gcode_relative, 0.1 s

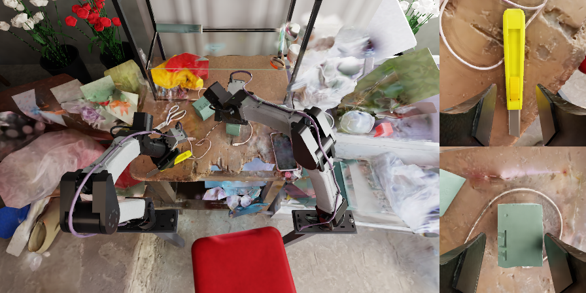R 387 5 85, 65 -12 -75, -17 -98 1, 74. L 221 250 43, 25 -46 -85, -86 -51 2, 49. Camera -164 37 855, 48 2 -88, 1 -100 -2

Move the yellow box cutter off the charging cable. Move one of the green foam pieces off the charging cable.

T1 G91 G1 X0.2 Y0.1 Z-2.8 A0.0 B0.0 C0.0 S73.3
T2 G91 G1 X0.2 Y0.0 Z-2.2 A0.0 B0.0 C0.0 S49.7
